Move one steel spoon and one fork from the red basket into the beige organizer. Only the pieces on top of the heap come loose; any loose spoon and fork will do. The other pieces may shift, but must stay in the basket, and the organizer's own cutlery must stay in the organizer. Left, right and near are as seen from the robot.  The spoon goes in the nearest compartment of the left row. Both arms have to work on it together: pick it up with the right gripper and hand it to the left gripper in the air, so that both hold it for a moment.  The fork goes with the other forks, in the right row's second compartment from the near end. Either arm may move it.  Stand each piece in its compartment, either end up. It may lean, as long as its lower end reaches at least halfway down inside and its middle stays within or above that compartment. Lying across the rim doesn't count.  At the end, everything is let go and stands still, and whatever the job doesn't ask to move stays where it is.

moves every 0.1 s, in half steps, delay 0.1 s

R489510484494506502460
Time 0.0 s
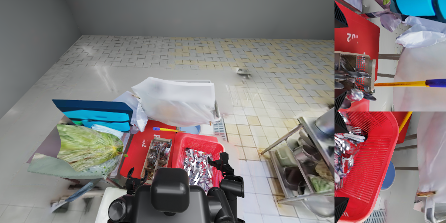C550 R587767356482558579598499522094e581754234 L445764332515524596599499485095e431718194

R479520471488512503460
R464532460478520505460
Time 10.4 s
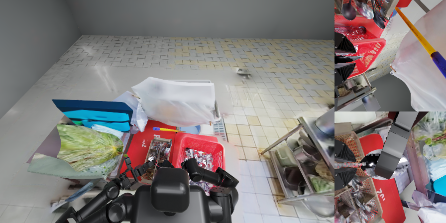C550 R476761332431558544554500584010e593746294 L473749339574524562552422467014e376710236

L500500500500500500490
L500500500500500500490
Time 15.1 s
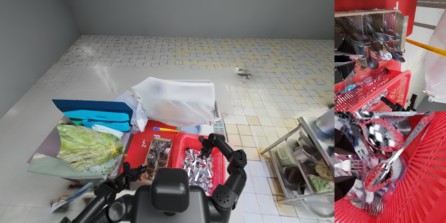C550 R581815366503599490597499526035e602716315 L454776336562551560578463449011e379709230

R498508502498502500500 L503564522480500505490
R498508500e496486510 L501556516484500505490
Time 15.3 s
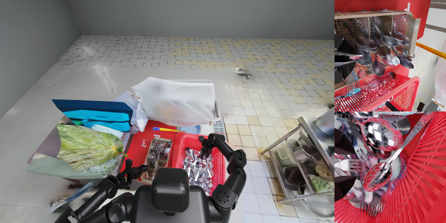C550 R581816366503599490597500526035e602716316 L455783338561557555579460453011e375711239

R500504500e502482508 L502540508490500502490
R508502500 L500528504494500502490
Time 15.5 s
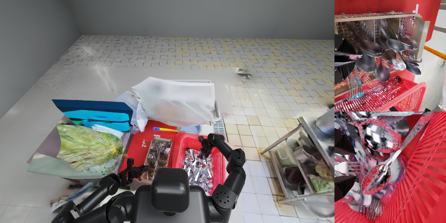C550 R580817366503599489597500525035e601715317 L455788339560560552580459455011e374712244

R504502500 L502514500
L500504502
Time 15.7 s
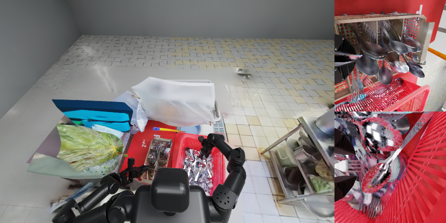C550 R580817366503599489597500525035e601714317 L455791340560562551580459456011e374713246

hold
hold
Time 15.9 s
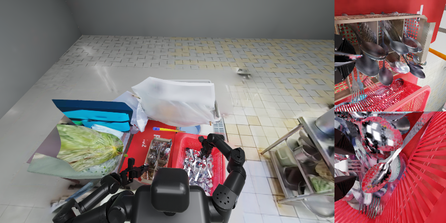C550 R580817366503599489597500525035e601714317 L455791340560562551580459456011e374713247

hold
hold
R502504500 L502498500500500500530
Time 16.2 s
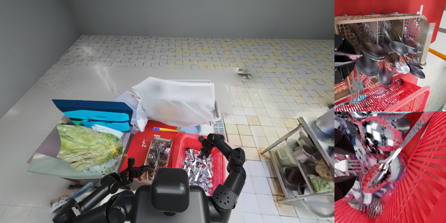C550 R580817366503599489597500525035e601714317 L455791340560562551580459456011e374713247

R502510500 L502498500500500500530
R500510500 L502498500500500500525
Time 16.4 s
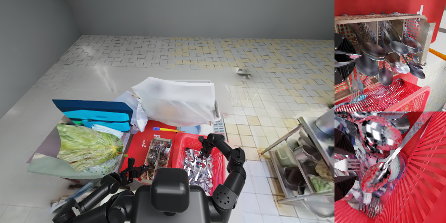C550 R581817366503599489597500525035e601714317 L455791340560562551580459456022e374713247

R498512498 L502498500500500500510
R498514498
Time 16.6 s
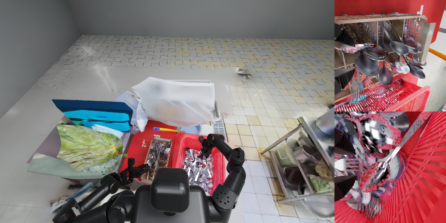C550 R581818366503599490597500525035e600715317 L455791340560562551580459456038e374713247

R500512498e502492502
R500512498500500502500e502490502
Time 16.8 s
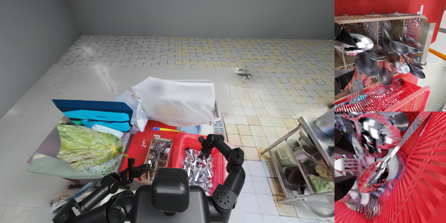C550 R581820366503599489597500525035e600715318 L455791340560562551580459457039e374713247

R502510500
R502510498
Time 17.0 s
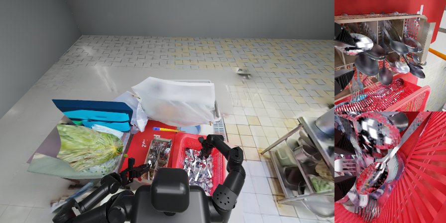C550 R581821366502599490597500525035e600714318 L455791340560562551580459456039e374713247

R500510498
R498510498
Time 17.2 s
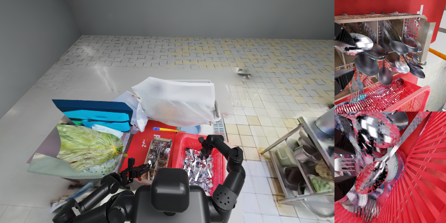C550 R581821366502599490597500525035e600714318 L455791340560562551580459456039e374713247

R498510498
R500510498
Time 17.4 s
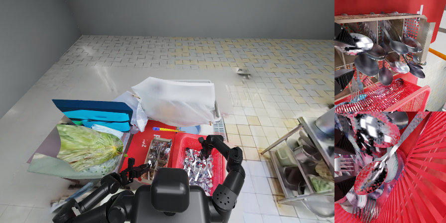C550 R581822366502599490597500525035e599715318 L455791340560562551580459456039e374713247

R500510498
R498510498
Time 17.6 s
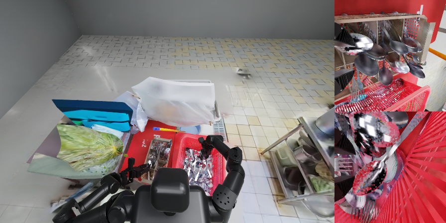C550 R581823366502599490597500525035e599715318 L455791340560562551580459456039e374713247

R498510498
R500512498
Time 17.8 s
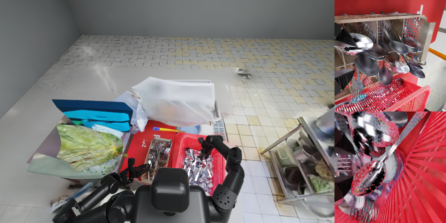C550 R581824366502599490597500525035e599715318 L455791340560562551580459456039e374713247

R500512498
R500500500
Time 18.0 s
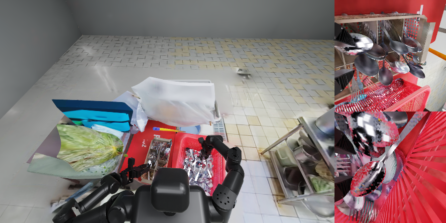C550 R581824367502599490597501525036e598715319 L455791340560562551580459456039e374713247

R500500500
hold
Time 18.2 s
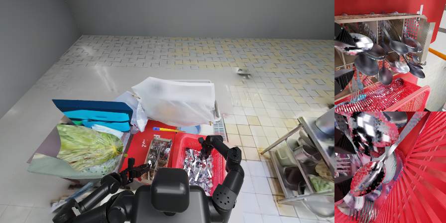C550 R581824367502599490597501525037e598715319 L455791340560562551580459456039e374713247

hold
R498500498500500502463
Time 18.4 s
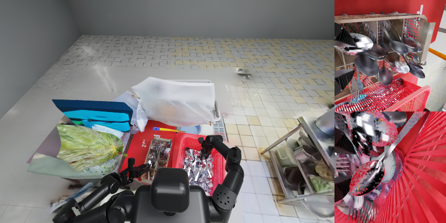C550 R581824367502599490597500525037e598715319 L455791340560562551580459456039e374713247

R498500498500500502463
R500502498500500500472
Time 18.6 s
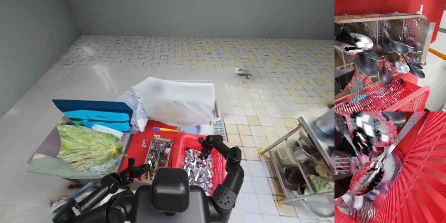C550 R581824367502599490597501525025e598715319 L455791340560562551580459456039e374713247

R498502496498500500478
R500488496498500500478 L485490487
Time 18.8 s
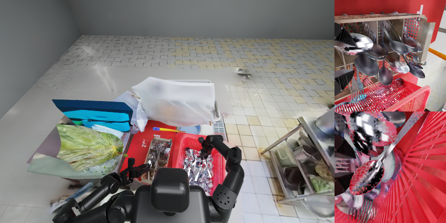C550 R581824367502599490597501525022e598715319 L455791340560562551580459456039e374713246

R498474496500500500478 L471482473
R500448500 L460476466500500500521
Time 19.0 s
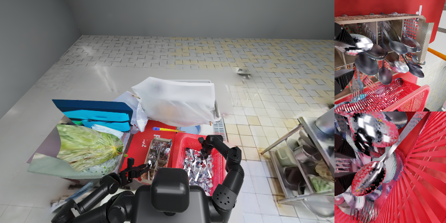C550 R581823366502599489597501525022e599715319 L453789339560562551580459456039e374712244

R498436502 L461472468498498500521
R498438506 L465474474498498500516
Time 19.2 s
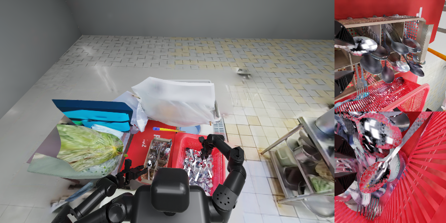C550 R581817366502599489597501525022e601713318 L450787335560562551580459456049e375709238

R498462504 L479484483500500500506
R500448504 L471474485
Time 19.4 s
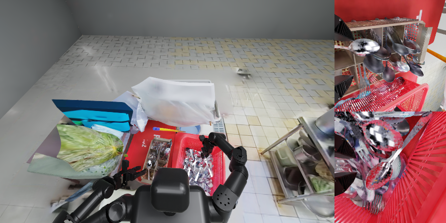C550 R581812366502599490597501525022e603710317 L447784333560562551580459456059e376707233

R500422500e522452499 L463456480
R500442506e516460501 L471468487
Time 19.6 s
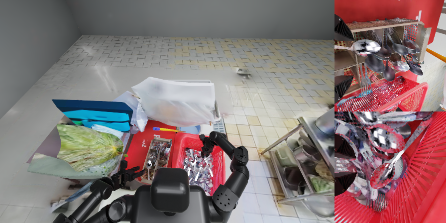C550 R580807366501599489597501524022e604708317 L444781331560562551580458456060e377706230

R506480504 L488490495
R504500498
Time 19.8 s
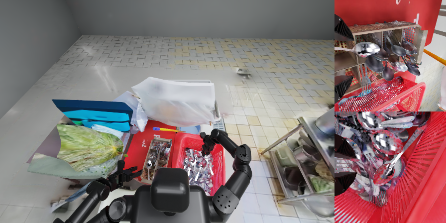C550 R580801367501600490597501525022e606704317 L441778331560562551580459456060e379704227

R502500500
hold
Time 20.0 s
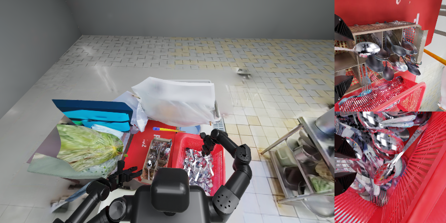C550 R581802367502599490597501525022e606704317 L441778331560562551580459456060e379704227

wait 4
R484482501502498502490
R470466503504496504490
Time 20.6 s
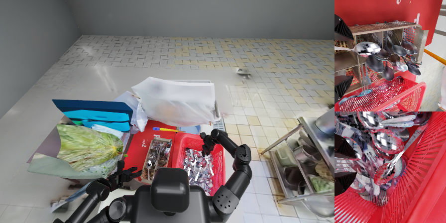C550 R580801367502599490597501525022e606704317 L441778330560562551580459456060e379704226

R446444508508492508490
R430430511512488509490
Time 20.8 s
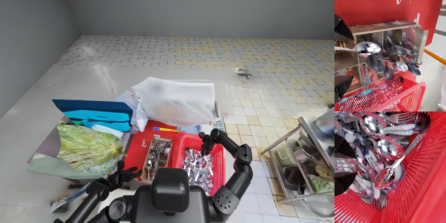C550 R577797367500600491596502527022e607703316 L441778330560562551580459456060e379704226

R411418514517484513490
R400414512519482517490
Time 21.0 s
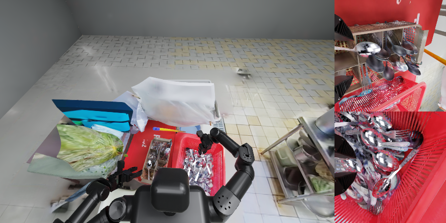C550 R569790368497600496595505531022e608700316 L441778330560562551580459456060e379704226

R392414509523480519490
R392416505525480519490
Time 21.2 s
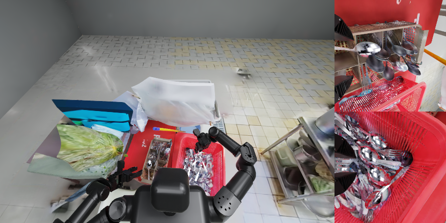C550 R559782369490600502592508537022e610698315 L441778330560562551580459456060e379704226

R388418499525478521490
R388418497525476523490
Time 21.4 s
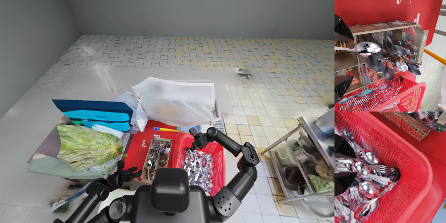C550 R548774369483598510589511545022e611696314 L441778330560562551580459456060e379704226

R386420493527474525490
R385422489529474525490
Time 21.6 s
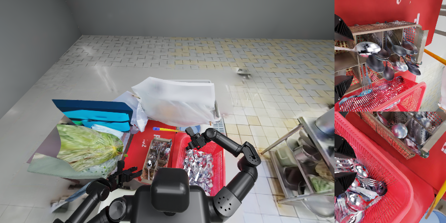C550 R536766369474595517584513553022e611696314 L441778330560562551580459456060e379704226

R385426479531472527490
R383428475533470529490
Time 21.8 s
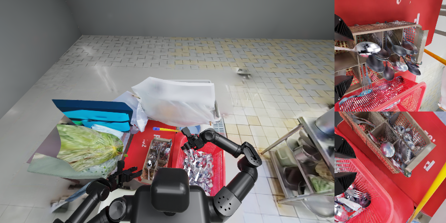C550 R525758368464590524577514562022e611696314 L441778330560562551580459456060e379704226

R385438469533470529490
R384444467531468529490
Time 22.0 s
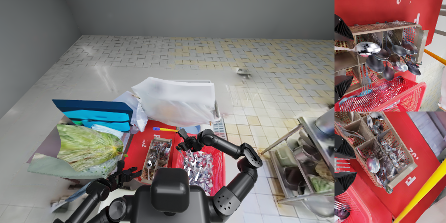C550 R513752366453583530569513571022e611697313 L441778330560562551580459456060e379704226

R384458461531468529490
R386466463533468531490e484560499
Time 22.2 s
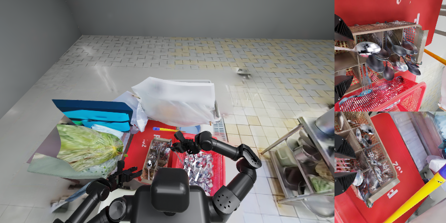C550 R502746363441574534559511580022e611701313 L441778330560562551580459456060e379704226

R384492457531468529490e476578497
R380508457529470529490
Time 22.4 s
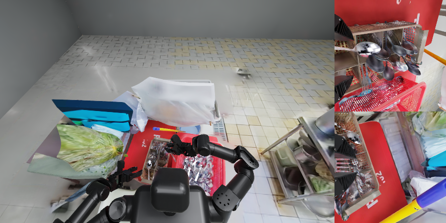C550 R490744361430563535549505587022e609707313 L441778330560562551580459456060e379704226

R394536459521474525490
R412558464515478519490
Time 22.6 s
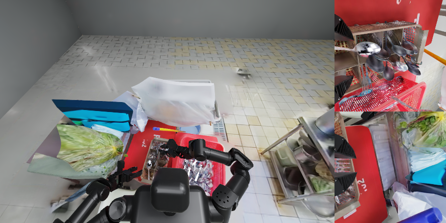C550 R478744358421551534539499592022e606714313 L441778330560562551580459456060e379704226

R441562481506488510490
R460556490
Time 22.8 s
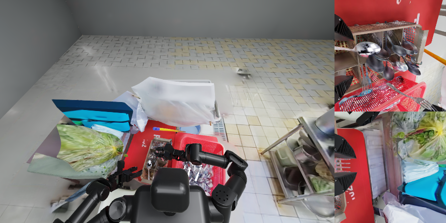C550 R471750355416545531533497594022e602720312 L441778330560562551580459456060e379704226

R476534499e476532497
R486522497e484526495
